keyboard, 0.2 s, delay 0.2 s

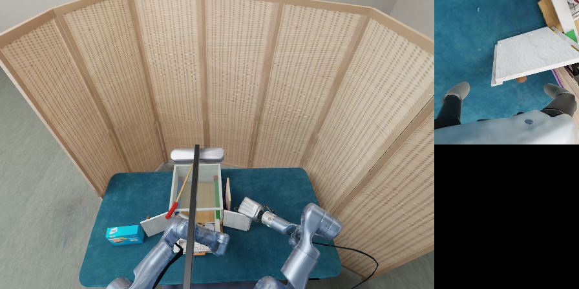R 159 1036 501, 9 97 24, -87 -4 50, 94, tips 8 76 137, 1 157 143, -13 85 74, -31 81 76, -47 82 64. L -160 1120 483, 2 97 23, -83 -11 54, 78, tips -13 75 132, -1 142 149, 13 71 73, 29 75 69, 47 77 66. Camera 1283, 1 73 69, 100 -1 0

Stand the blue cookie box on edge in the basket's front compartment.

R> z6 thumb 0 -1 0 L> d7 r11 s11 k6 q1 l6 z4
